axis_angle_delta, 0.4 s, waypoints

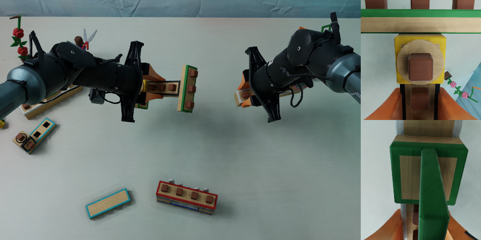R 375 -177 117, 21 27 -94, -93 -24 -28, 31. L 380 29 143, 27 -67 -69, 88 -13 47, 31. Camera -11 -3 706, 48 -3 -88, -2 -100 2

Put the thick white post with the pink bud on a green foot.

right position: -0.7 0.9 2.6; rotation: -0.23 -0.38 0.89 21.7; gripper: 0.0
left position: -1.5 -0.3 0.9; rotation: -0.39 0.67 -0.63 4.7; gripper: 0.0
